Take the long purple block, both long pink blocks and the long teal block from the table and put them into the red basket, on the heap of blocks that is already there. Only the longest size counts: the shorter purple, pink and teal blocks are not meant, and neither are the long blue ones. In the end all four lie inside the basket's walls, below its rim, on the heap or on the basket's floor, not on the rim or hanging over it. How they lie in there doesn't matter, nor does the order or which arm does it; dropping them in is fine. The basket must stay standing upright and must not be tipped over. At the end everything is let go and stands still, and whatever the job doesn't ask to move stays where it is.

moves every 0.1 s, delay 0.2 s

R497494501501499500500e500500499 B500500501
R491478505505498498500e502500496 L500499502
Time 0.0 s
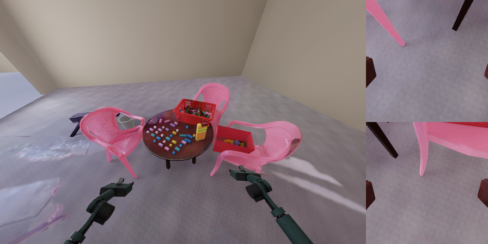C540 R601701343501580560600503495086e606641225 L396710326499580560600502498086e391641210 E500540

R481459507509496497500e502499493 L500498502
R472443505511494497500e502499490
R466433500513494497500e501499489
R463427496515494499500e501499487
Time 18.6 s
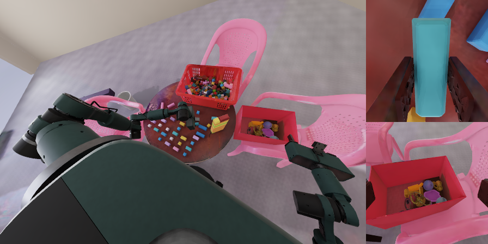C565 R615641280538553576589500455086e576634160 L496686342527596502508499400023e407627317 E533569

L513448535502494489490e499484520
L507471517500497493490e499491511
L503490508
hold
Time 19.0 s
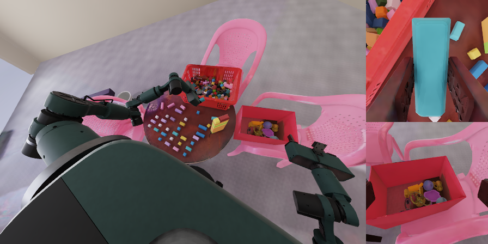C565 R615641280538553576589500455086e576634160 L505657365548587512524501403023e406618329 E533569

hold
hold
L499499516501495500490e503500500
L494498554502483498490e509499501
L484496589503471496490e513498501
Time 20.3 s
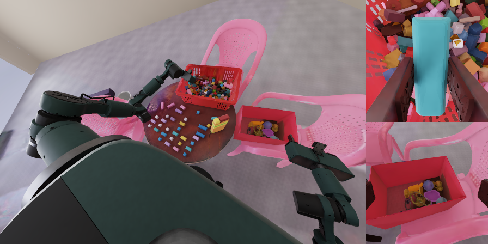C565 R615641280538553576589500455086e576634160 L491658409538584539571500429023e414616330 E533569

L500499500500500500540
L500497500500500500540
L500499500500500500540
L500500500500500500530
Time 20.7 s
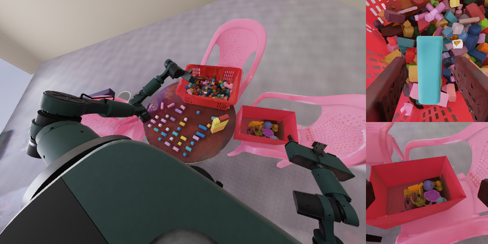C565 R615641280538553576589500455086e576634160 L492657410539583539571500429054e414616330 E533569

L500500500500500500513
hold
hold
hold
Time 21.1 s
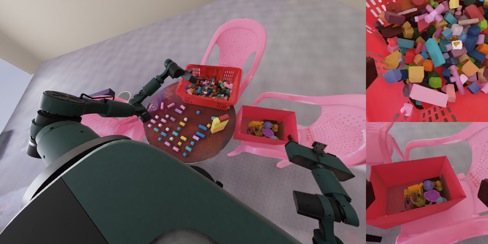C565 R615641280538553576589500455086e576634160 L492657410539583539571500429084e414616330 E533569

hold
L494502495498499501500e497502499
L480507482495498503500e487505495
L463511465492498506500e475510489
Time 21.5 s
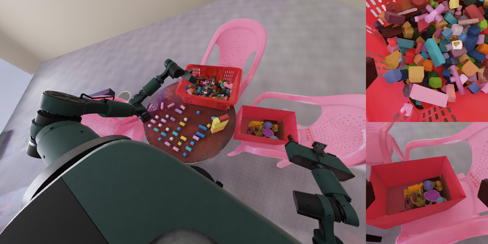C565 R615641280538553576589500455086e576634160 L491657409539584539571500430084e412617330 E533569

L448513451489498509500e466512485
L441510442488499510500e461510483
L438508437488499512500e460508482
L443503441489500512500e465505484
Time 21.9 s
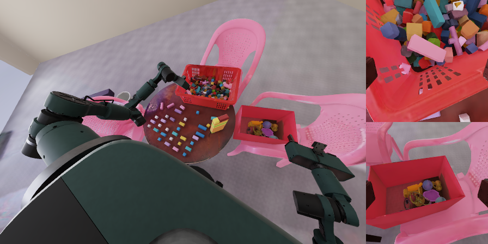C565 R615641280538553576589500455086e576634160 L471660389527592526573498432084e401620325 E533569

L453501453492501510500e472502487
L471499471496500506500e482501491
L488501489498500502500e493501496
L498500499
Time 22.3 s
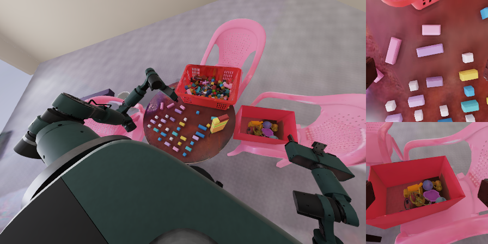C565 R615641280538553576589500455086e576634160 L452661370514598515573500432084e389622320 E533569

L500500500
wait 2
L502508502500499500500e502502498
L506529506499495500500e507506494
L509553508497492501500e512510488
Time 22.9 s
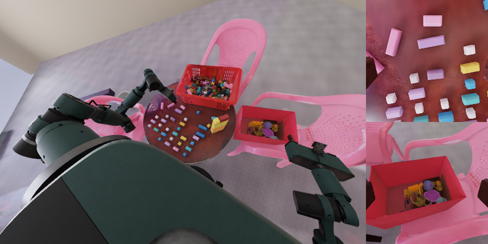C565 R615641280538553576589500455086e576634160 L451662370514598514574500433084e389623318 E533569

L508570505497491501500e515513484
L506572500498492502500e515513482
L503563495498494503500e514510485
L501539495499497501500e508506490
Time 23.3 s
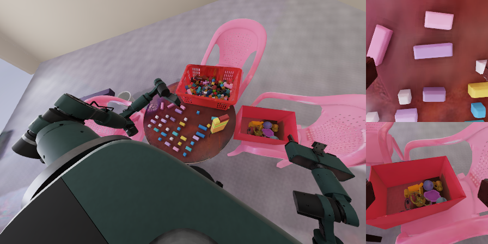C565 R615641280538553576589500455086e576634160 L454689372510599513582499443084e393626313 E533569

L500515497e503503495
L500503499
hold
hold
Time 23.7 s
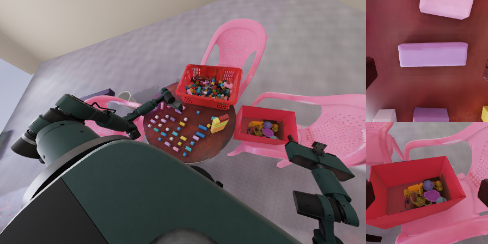C565 R615641280538553576589500455086e576634160 L454699370508599512583499445084e396629310 E533569

hold
L502505499500499500500
L503510499500497500500
L501513499
L500513499
L500507500
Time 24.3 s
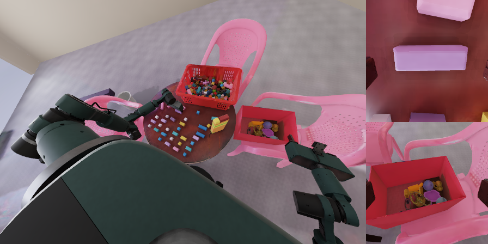C565 R615641280538553576589500455086e576634160 L455703371508599512585499447084e397629309 E533569

L500507500
L500510500
L500507499
L500505499
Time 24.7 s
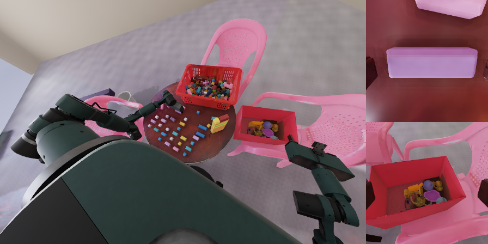C565 R615641280538553576589500455086e576634160 L455707371508599512585499447084e398630309 E533569

L500506500
L500503500500500501476
L500501500500500500476
L500501500500500500490
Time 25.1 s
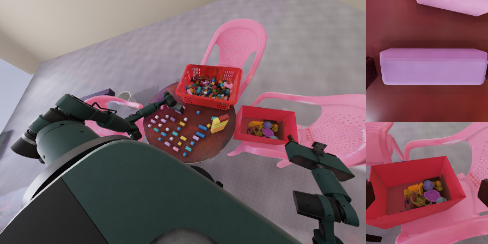C565 R615641280538553576589500455086e576634160 L455709370508599512585500447071e398630309 E533569

L500500500500500500492
L500500500500500500492
L500500500500500500492
L500495500
L500489499
L500487500
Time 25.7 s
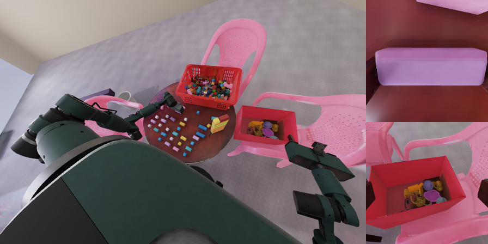C565 R615641280538553576589500455086e576634160 L455708370508599512585500447070e398630309 E533569

L499488500
L500487500
L500487500
L500493500
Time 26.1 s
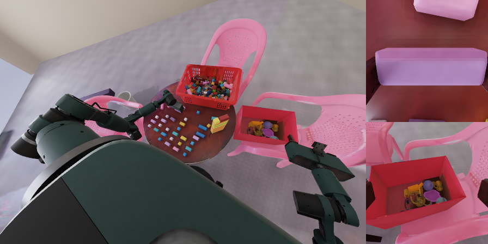C565 R615641280538553576589500455086e576634160 L455702370508599513584500446070e398629309 E533569

hold
hold
hold
L500495501e498500500
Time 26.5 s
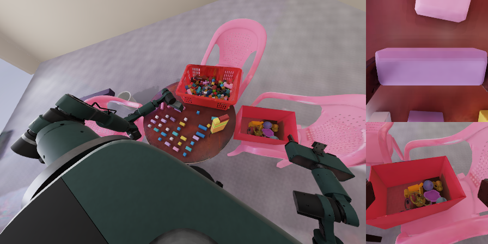C565 R615641280538553576589500455086e576634160 L455700370508599513584500446070e397629309 E533569

L499482503502501499490e495499502
L499466505504503498490e489497503
L498453505504504497490e486495505
L495445501505505497490e484494505
L493442498506506497490e483494505
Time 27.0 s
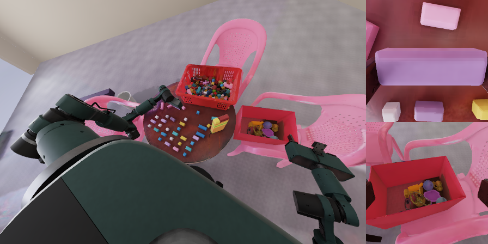C565 R615641280538553576589500455086e576634160 L455686372512598516583500444070e393628311 E533569

L491445494505506498490e484493505
L490453492505506498490e486494504
L493463493505505498490e489495503
L495478495503503500490e494497503
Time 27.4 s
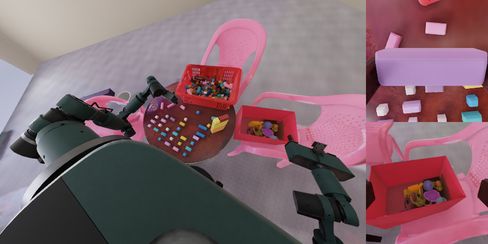C565 R615641280538553576589500455086e576634160 L452662370517596523577501437070e387625313 E533569

L498492498e498499501
hold
hold
hold
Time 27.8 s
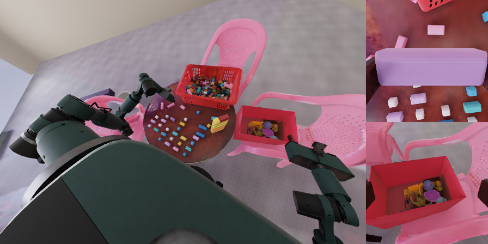C565 R615641280538553576589500455086e576634160 L450657369518595526576503435070e385624313 E533569

hold
L504502503500500499490e502500501
L517504511500500497490e509500505
L533507521502501495490e519499511
L547508530503502494490e526498516
L557506536504503493490e533495520
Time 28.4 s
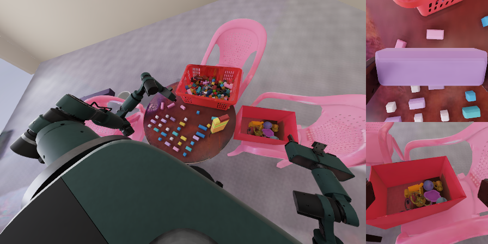C565 R615641280538553576589500455086e576634160 L457659373522594526575501434070e390624316 E533569

L563503539506504492490e536493521
L566500539507505492490e537490522
L563497537507504493490e537487521
L557494533507504494490e534486519
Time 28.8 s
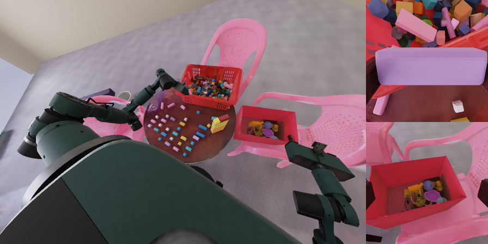C565 R615641280538553576589500455086e576634160 L483662389534589531571498430070e403621324 E533569

L550491528507504495490e529485517
L537492520505503496490e522488512
L521494513503502497490e513493507
L508497505e505497503
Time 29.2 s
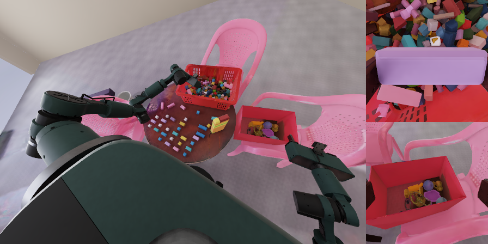C565 R615641280538553576589500455086e576634160 L504659401542583537567499426070e415616331 E533569

L502499500
hold
hold
hold
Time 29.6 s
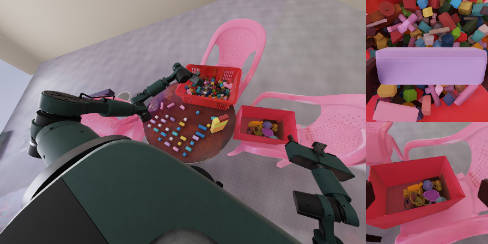C565 R615641280538553576589500455086e576634160 L506658402543582538567499426070e417615332 E533569

L500499500500500500517
L500497500500500500517
L500498500500500500508
hold
hold
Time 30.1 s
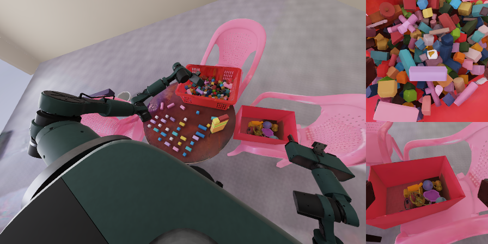C565 R615641280538553576589500455086e576634160 L506658403543582538567499426085e417615332 E533569

hold
hold
hold
L487502505498496502500e497499501
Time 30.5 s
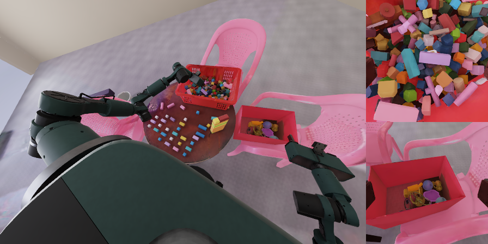C565 R615641280538553576589500455086e576634160 L506658403543582538567499426085e417615332 E533569

L452503517495487505500e488498503
L414502527491476509500e478498504
L390498527489468510500e473496504
L387493518490467510500e471496503
